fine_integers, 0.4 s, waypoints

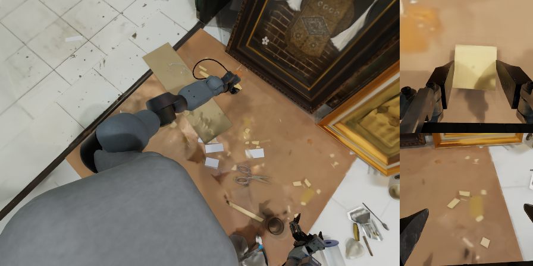R 433 -332 240, 81 21 -55, 25 -97 0, 101. L 644 418 26, 65 3 -76, 5 -100 0, 45. Camera 108 11 1199, 15 23 -96, 84 -55 0
43348,-33203,23974,-26429,-3347,-14344,10140,64379,41761,2586,-29270,-657,-10863,4500

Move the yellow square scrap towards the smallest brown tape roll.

43348,-33204,23974,-26429,-3347,-14344,10140,64711,41753,3390,-29191,-650,-11080,3788
